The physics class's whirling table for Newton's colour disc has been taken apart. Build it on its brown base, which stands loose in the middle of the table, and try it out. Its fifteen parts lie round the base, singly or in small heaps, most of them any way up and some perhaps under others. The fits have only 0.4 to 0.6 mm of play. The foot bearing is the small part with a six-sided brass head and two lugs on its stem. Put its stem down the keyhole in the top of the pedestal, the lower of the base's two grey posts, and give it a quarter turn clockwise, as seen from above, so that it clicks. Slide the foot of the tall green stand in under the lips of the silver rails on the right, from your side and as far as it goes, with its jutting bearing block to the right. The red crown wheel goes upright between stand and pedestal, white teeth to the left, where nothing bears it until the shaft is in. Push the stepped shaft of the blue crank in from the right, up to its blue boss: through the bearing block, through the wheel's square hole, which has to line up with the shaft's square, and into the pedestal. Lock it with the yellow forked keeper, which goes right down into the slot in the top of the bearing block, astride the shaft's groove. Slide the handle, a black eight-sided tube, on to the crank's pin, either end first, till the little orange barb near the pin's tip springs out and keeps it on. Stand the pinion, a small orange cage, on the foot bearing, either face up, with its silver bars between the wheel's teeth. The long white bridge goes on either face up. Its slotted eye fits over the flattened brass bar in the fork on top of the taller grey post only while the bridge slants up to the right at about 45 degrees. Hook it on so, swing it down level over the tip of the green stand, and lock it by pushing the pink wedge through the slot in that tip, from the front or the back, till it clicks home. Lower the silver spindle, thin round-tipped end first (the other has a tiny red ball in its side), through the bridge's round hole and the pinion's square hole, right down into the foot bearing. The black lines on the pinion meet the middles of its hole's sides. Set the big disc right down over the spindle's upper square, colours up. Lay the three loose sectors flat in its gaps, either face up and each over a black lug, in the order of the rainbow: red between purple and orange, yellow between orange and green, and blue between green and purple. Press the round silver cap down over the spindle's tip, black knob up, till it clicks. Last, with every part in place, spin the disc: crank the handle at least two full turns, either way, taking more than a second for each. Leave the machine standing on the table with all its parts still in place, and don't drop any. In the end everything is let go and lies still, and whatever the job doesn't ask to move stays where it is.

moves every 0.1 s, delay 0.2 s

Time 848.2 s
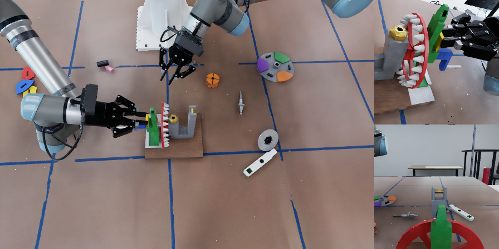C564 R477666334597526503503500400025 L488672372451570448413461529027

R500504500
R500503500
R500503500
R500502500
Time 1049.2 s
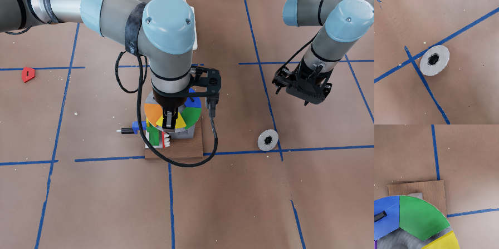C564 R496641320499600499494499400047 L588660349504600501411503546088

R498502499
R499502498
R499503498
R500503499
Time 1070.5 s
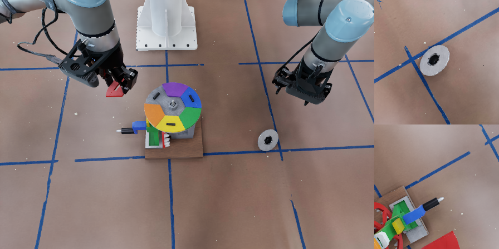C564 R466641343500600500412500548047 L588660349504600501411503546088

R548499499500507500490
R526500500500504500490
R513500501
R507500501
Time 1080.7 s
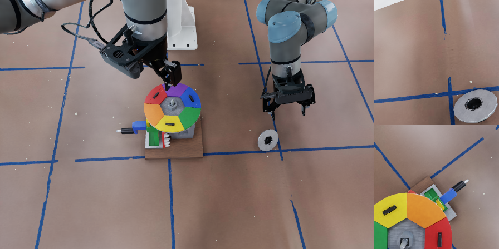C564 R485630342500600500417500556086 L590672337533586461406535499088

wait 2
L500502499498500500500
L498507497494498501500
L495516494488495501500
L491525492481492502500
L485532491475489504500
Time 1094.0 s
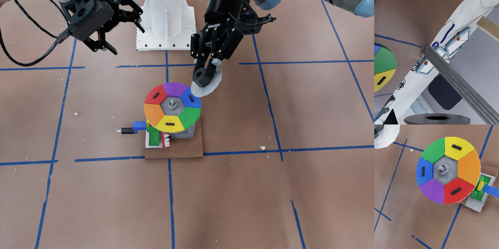C564 R471617362545589510420545460086 L512607330471539413561438451035

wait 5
L497504500501499503490
L489512500502498510490
L478525500504497520490
L467540502506496531490
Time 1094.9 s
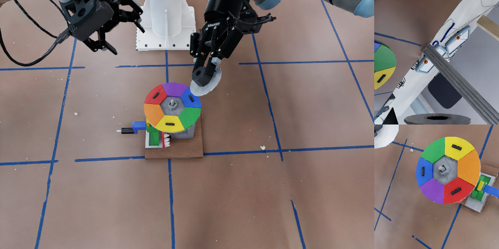C564 R471617362545589510420545460086 L512606330470539413563439451035

L460552505508495541490
L458559509510495547490
L462561512511495548490
L469556514511496544490
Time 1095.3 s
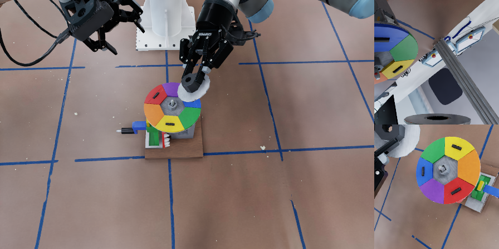C564 R471617362545589510420545460086 L502617330462533413580465452035

L477545513510497535490
L486531510507498523490
L492519507505499514490
L496511504503499507490
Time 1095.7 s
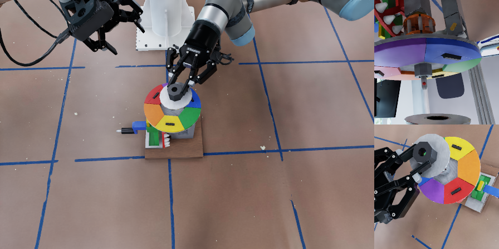C564 R471617362545589510420545460086 L496628333456527414588493452035

L498507502501500503490
L499504502
L499503501
L499503501
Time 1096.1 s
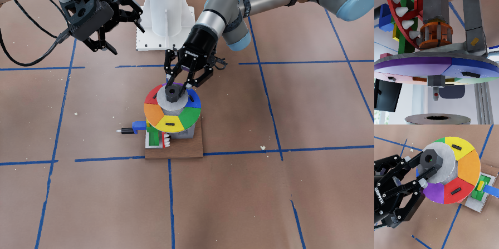C564 R471617362545589510420545460086 L496630333454525415588500453035

L499502501
hold
hold
hold
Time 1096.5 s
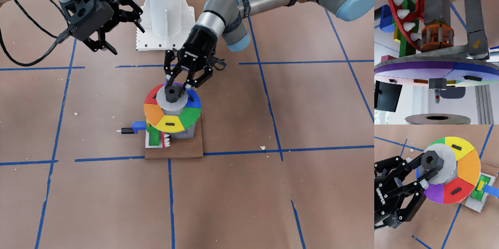C564 R471617362545589510420545460086 L495631334454525415588500453035

hold
L501499501
L502499502500499501490
L502502502
L501506502
L501509501
L501512500
L501513500
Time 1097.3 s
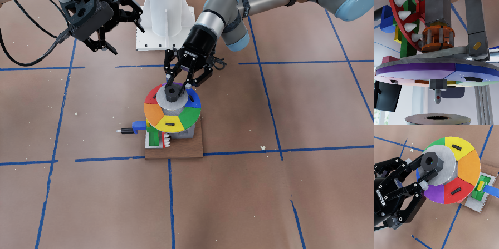C564 R471617362545589510420545460086 L495632334455525414588500453035

L501513500
L500510500
L500510500
L500509500
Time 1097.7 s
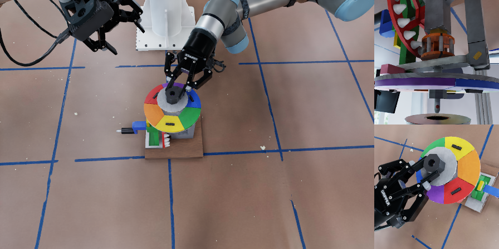C564 R471617362545589510420545460086 L496634334455525414588500453035

L500508500
L500507500
L500506500
L500505500
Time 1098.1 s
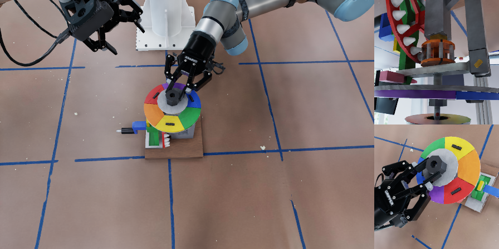C564 R471617362545589510420545460086 L496636334455525414588500453035

L500505500
L500505500
L500504500
L500504500
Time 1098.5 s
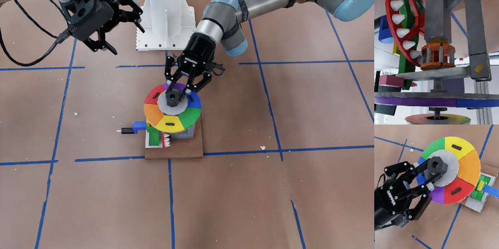C564 R471617362545589510420545460086 L496637334455525414588500453035

L500504500
L500505500
L500505500
L500505500
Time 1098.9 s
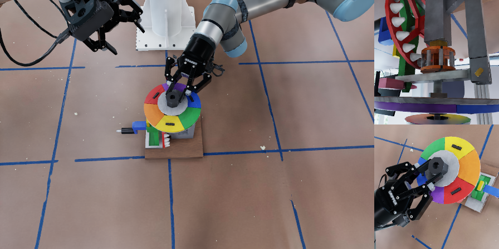C564 R471617362545589510420545460086 L496638334455525414588500453035

L500505500
L500504500
L500504500
L500504500
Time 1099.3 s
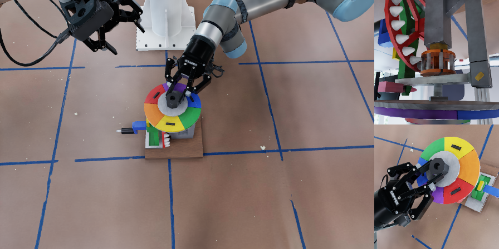C564 R471617362545589510420545460086 L496640334455525414588500453035

L500504500
L500504500
L500504500
L500504500
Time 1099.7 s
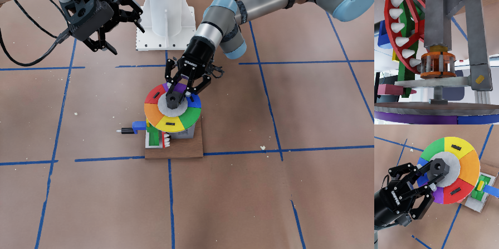C564 R471617362545589510420545460086 L496640334455525414588500453035

L500505500
L500504500
L500504500
L500503500
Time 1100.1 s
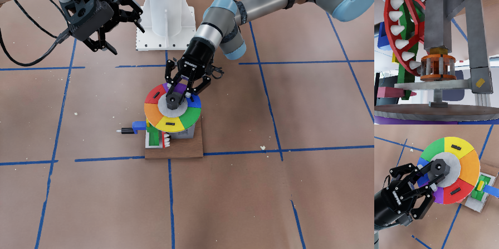C564 R471617362545589510420545460086 L496641334455525414588500453035

L500503500
hold
hold
hold
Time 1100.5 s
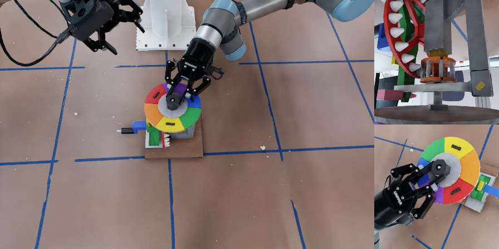C564 R471617362545589510420545460086 L496642334455525414588500453035

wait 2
L500501500
L500500500
L500500500500500500514
L500500500500500500510
L500500500500500500510
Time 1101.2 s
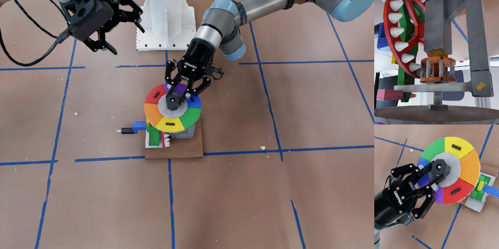C564 R471617362545589510420545460086 L496642334455525414588500453035

L500500500500500500510
L500500500500500500507
hold
hold
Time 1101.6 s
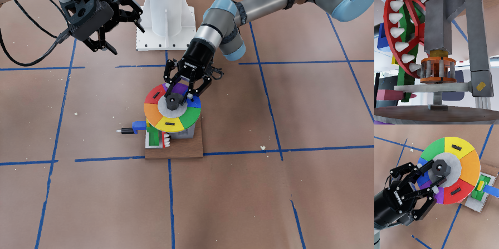C564 R471617362545589510420545460086 L496642334455525414588500453045

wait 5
L504488508
L509476516
L508457516500500500540
L507441513500500500540
L505450508500500500540
L503463504500500500540
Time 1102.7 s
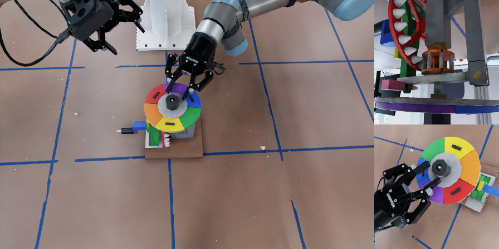C564 R471617362545589510420545460086 L497633338455525414588500453052

L503478501500500500529
L502488500500500500515
L501494500
L501497500
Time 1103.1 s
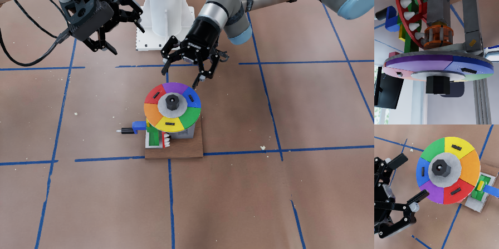C564 R471617362545589510420545460086 L497627338455525414588500453085

hold
hold
hold
L500502500
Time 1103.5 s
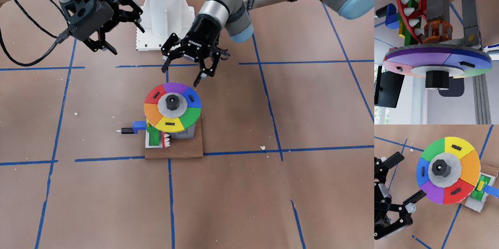C564 R471617362545589510420545460086 L498626338455525414588500453088

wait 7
R500502498499499500500
R500507494497496500500
R499515488495492499500
R498526481492486498500
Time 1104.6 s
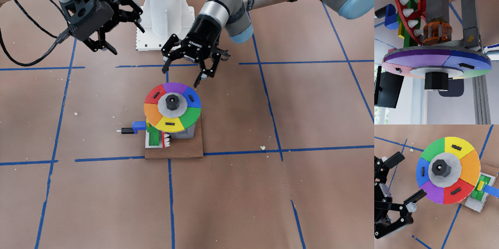C564 R471617362545589509420545460086 L498626338455525414588500453088

R496537474488480497500
R494547467485475497500
R490557462482470496500
R485564458479467496500
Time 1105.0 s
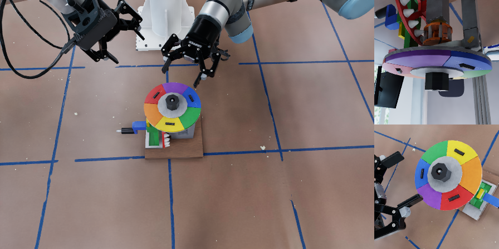C564 R470624357546588509427543447086 L498626338455525414588500453088

R479571457478464495500
R473575457476462495500
R467576459476462495500
R463576462475462496500
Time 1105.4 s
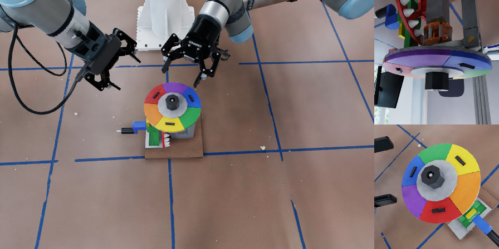C564 R467639347547588507448534422086 L498626338455525414588500453088

R459574466476463496500
R458569471477466497500
R458563476479469497500
R461554481482473498500
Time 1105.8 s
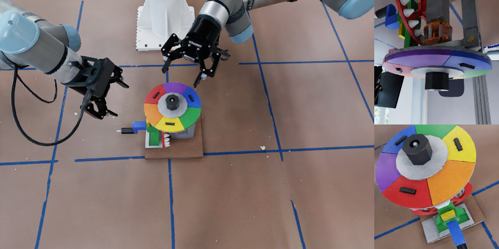C564 R457659337549587504480516403086 L498626338455525414588500453088

R466544485485478498500
R474532490489484499500
R482521493493490499500
R489512496496494499500
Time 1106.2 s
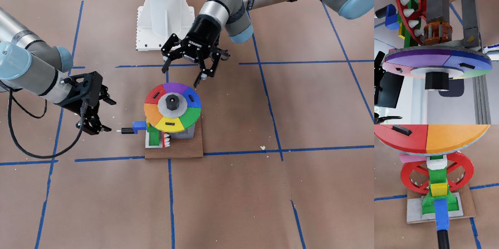C564 R450670334550586502498504400086 L498626338455525414588500453088

R494506498498497500500
R497503498
R498501499
R498501499
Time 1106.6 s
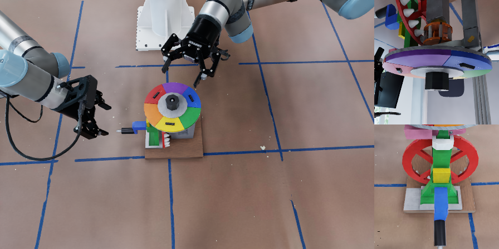C564 R448672333551586502503500400086 L498626338455525414588500453088

hold
hold
hold
hold
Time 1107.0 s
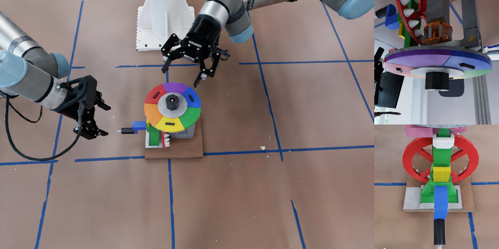C564 R447673333550586502504500400086 L498626338455525414588500453088

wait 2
R511518499
R530551500
R541567502
R538559503
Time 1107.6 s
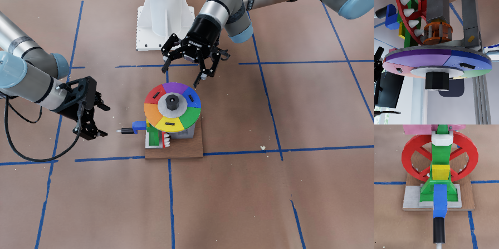C564 R449677332550587502503500400086 L498626338455525414588500453088

R528542503
R517523503
R510511502
R506505502
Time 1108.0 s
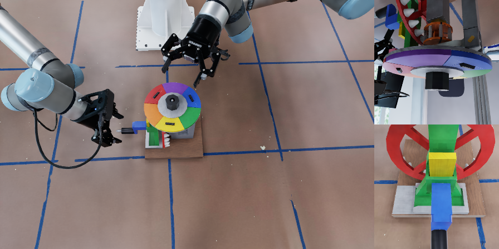C564 R456688332550587502503500400086 L498626338455525414588500453088

R504502502
R503501502
R502500501
hold
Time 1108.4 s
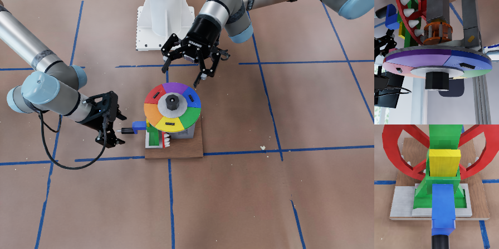C564 R457690333550586502503500400086 L498626338455525414588500453088

hold
hold
hold
R499499500500500500460
R499499500500500500460
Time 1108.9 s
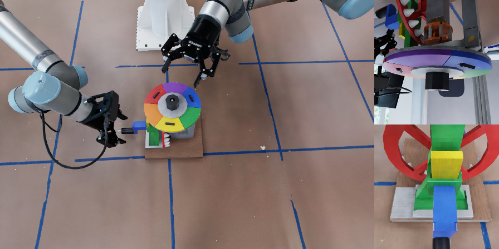C564 R458690333550586502504500400086 L498626338455525414588500453088

R499499500500500500460
hold
R499500499500500500460
R499500499500500500460
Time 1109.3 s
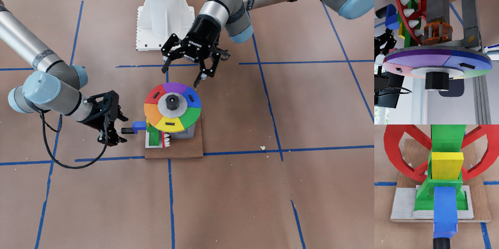C564 R458690333550586502504500400053 L498626338455525414588500453088

R499500499499500500460
R499500499499500500460
R500500500500500500460
R500500500500500500472
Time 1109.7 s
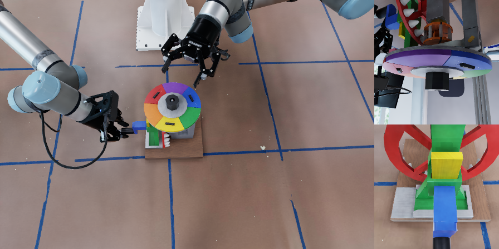C564 R457690333550586502503500400025 L498626338455525414588500453088

R501500500500500500476
R501500500500500500476
R501500500500500500476
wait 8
R499499507
R499498512
R499497515
R499494520
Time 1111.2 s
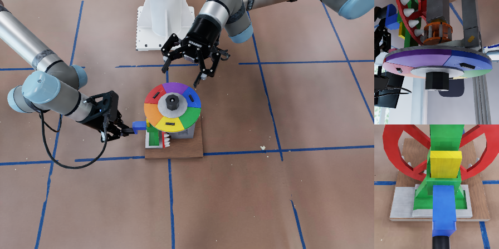C564 R457690333550586501503500400023 L498626338455525414588500453088

R499490522
R499485523
R499481523
R499477519
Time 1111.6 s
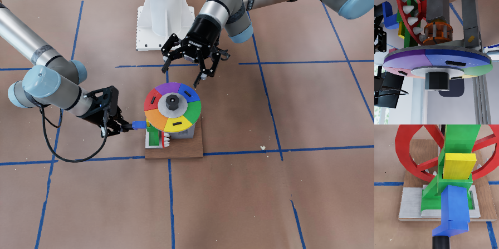C564 R457688338550586502503500400023 L498626338455525414588500453088

R499474516
R499471511
R499470507
R499469501
